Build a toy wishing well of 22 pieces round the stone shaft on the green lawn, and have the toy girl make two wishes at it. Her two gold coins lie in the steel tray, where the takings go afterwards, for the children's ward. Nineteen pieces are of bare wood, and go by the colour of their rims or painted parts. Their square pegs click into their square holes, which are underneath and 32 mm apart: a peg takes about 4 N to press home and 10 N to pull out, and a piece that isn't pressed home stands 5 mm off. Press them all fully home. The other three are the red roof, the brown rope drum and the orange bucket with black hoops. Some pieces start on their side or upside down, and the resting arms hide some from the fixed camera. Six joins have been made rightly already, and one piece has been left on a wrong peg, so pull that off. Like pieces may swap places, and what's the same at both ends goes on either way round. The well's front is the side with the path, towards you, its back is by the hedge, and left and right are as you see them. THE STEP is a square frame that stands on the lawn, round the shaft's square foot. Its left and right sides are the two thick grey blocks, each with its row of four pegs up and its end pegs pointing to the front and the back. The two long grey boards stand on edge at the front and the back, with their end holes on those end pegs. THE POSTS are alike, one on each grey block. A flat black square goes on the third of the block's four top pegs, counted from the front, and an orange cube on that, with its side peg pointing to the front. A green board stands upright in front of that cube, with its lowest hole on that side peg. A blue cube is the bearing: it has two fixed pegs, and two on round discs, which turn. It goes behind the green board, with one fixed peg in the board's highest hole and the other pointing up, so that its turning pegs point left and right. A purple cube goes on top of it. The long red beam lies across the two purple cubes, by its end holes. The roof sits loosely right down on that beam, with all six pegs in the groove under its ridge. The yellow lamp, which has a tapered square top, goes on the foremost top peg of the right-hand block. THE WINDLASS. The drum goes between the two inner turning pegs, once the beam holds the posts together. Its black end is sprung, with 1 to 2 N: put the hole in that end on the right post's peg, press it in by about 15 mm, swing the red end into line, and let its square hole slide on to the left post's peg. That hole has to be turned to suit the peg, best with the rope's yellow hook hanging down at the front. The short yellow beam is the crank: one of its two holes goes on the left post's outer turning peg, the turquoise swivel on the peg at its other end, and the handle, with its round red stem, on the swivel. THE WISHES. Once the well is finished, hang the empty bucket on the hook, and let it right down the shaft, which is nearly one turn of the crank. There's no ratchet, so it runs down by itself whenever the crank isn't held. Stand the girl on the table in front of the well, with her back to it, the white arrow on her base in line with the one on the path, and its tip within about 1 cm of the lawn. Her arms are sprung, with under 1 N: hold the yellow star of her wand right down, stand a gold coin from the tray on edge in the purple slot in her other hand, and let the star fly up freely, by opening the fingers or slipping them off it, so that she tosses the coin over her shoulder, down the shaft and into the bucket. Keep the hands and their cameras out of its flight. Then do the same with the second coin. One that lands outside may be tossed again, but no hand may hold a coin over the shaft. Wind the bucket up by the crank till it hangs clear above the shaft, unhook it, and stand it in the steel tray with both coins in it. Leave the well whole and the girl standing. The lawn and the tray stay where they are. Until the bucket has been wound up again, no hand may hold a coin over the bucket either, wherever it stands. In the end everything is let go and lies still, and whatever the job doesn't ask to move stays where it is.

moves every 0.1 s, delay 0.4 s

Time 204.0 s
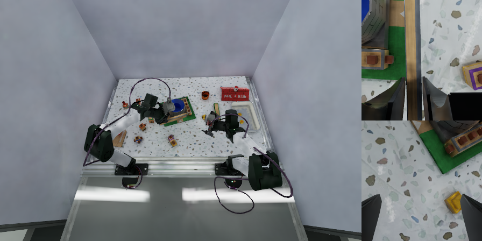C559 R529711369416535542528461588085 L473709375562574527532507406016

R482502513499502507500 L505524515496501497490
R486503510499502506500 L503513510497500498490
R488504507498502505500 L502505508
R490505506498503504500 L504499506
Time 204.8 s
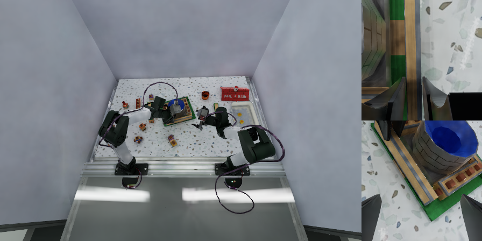C559 R515709379411519541531461586085 L482726383565572522527504404016

R492510501496502503500 L505499504
R492513499495502502500 L504499504
R493517499493502501500 L504499504
R497517499493503500500 L505499504
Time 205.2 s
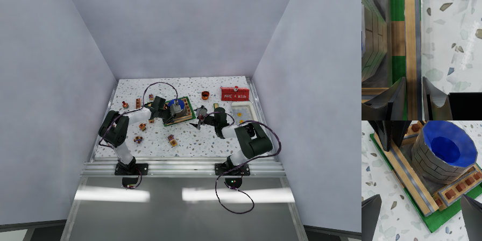C559 R511709380410514540532461586085 L482725383566572522527504404016

R500516499494503499500 L505499504
R502514500495503499500 L505499504
R502514500495503499500 L504499504
R502515499494503498500 L504499504
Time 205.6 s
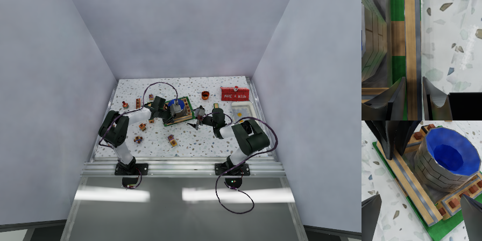C559 R508709380409511539532462587085 L482725383566572522527504404016

R503516499494503498500 L504499503
R503516499494503498500 L503500503
R503516499494503498500 L503500504
R503516499494503498500 L503500503
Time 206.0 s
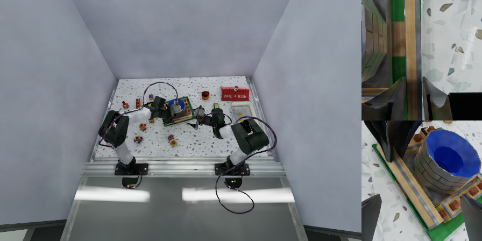C559 R508708380409510539533462587085 L482725383566572522527504404016

R503516499494503498500 L503500503
R503516499494503498500 L503500504
R502516498494503498500 L503500504
R502513497495502498500 L503500503
R502510496496501499500 L503499503
R502509496496500499500 L503499504
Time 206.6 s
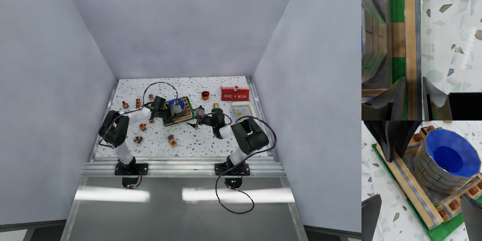C559 R508709380409511540533462587085 L482725383566572521527504404016

R502509496496500499500 L503499504
R502509496497500499500 L503499504
R502509496497500499500 L503499503
R502509496497500499500 L503500503
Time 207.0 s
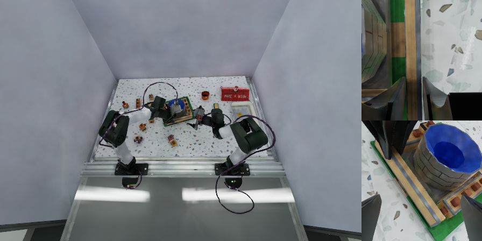C559 R508710380410512541535464587085 L482725383566572521527504404016

R502507496 L502500503
R502507496 L502500502
R502507496 L502500502
R502507496 L502500502
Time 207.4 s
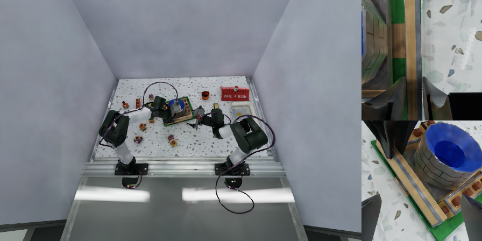C559 R508711380410512541535465587085 L483725384566572521527504404016

R502507496 L502500502
R502507496 L502500502
R502507496 L502500502
R502506497 L501500502
R501504498
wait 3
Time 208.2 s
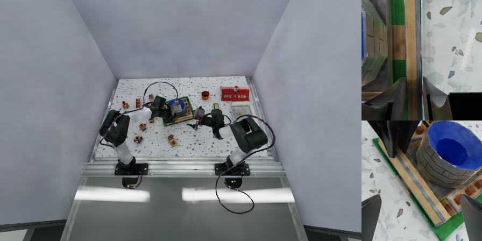C559 R508712380410513541534466587085 L483725384567572521526504404016

hold
L504500500
L507502500
L503506500
L498509499499499501490
L497507500
L498506500499500500490
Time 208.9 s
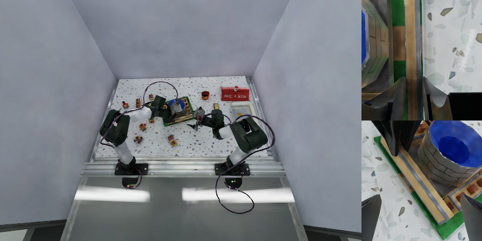C559 R508712379410514541534466588085 L483725384567571521526503404016

L499504500
L499502501
hold
hold
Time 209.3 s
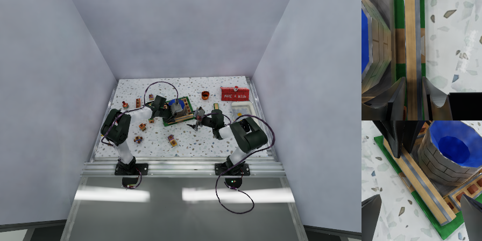C559 R508712379410514541534466588085 L484726385567571521526504404016

L500501499
L499502498500499501490
L499502498
L499502498
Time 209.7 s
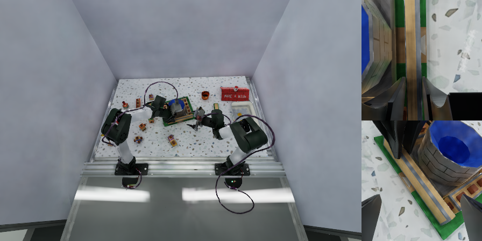C559 R508712379410514541534466588085 L483727386567571521526503404016

L498502498
L498502498
L498502497
L498502498
L498502497
L498502498
L498502498
L498502498
L498502498
L498502497
L498502498
L498502498
L498502498
L498502498
L498502498
L498502498
L498502498
L498502498
L497502498
L497502498
L498502498
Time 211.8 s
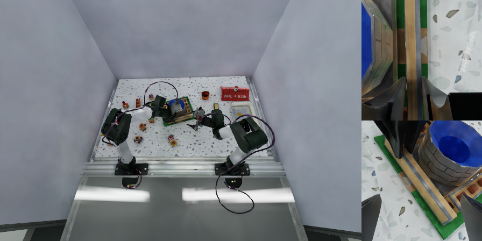C559 R508713379410514541534466588085 L484727386568571521527503404016

L498502498
L498502498
L496506496499500501490
L494510493
L494510493
L494509492
L495509492497500502490
L494509493497500502490
L495507497498500502490
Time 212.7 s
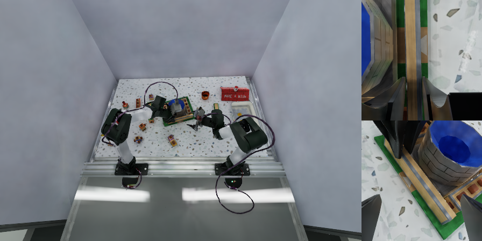C559 R508713379410514541534466588085 L483727386567571522527504404016

L496504501
L496504502
L495504504499499502490
L493504507
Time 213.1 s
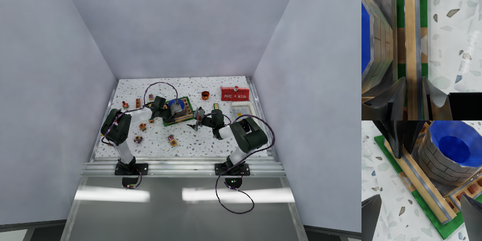C559 R508713379410514541534466588085 L483727386568570522527504404016

L492504510501498503490
L492504510501498503490
L493504509501499503490
L494504509501499503490
L494504509501499503490
L494504508501499503490
L494504508501499503490
L494504508501499503490
L494504508501499503490
L494504508501499503490
L494504508
L495504504
L496504503
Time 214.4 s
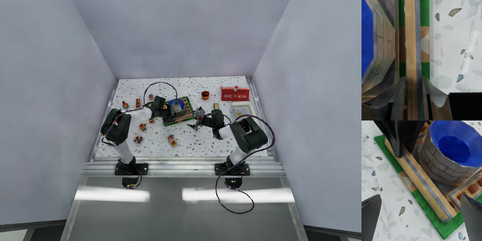C559 R508713379410514541534466588085 L483727386568570523527504404016

L496504503
L496504503
L496503503
L496504503
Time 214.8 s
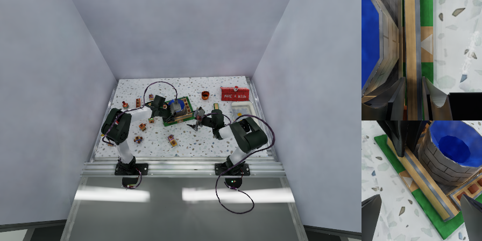C559 R508713379410514541534466588085 L483727387568570522527505404016

R503500488496498500500 L497502502
R506501476491497500500 L498501501500500501490
R512496464489499501500 L499501501
R516485458490501502500 L500500500
R514485479489514503500 L500500500500500500514
R510492502487527503500 L500500500500500500513
R500503529486536504460 L499500500500500500512
R495509543486540504460 L501499499
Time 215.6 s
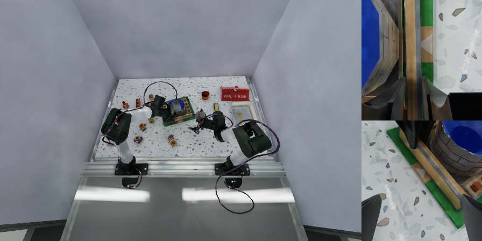C559 R511713373410517539534473590085 L483727387568570522527504404016

R493508551490542505460 L498491493498501500500
R490496557497543508460 L494482489497501501500
R486489551502542511464 L488471484495501501500
R484490543505541512481 L484461479494501501500
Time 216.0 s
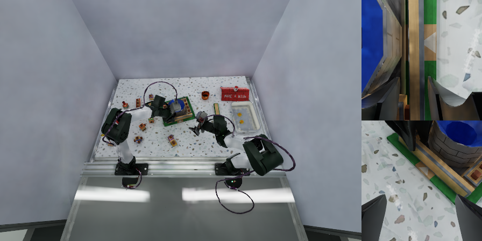C559 R511712370418520553550483585060 L482727388567571523528505404028

R484491533506538513500 L472455465491498502500
R485490526508535513500 L464455452489496503500
R487490519509533514500 L455458436486493504500
R488490513510532514500 L449464426484490505500
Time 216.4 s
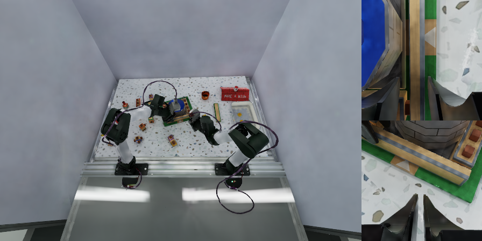C559 R507722379441531574576491564004 L480726387565573522528504404028

R488492507510528514500 L439476424483481506500
R488493503510525513500 L432486424481473507500
R488494502509520511500 L428491444484462506500
R487496502508515509500 L429491462488454505500
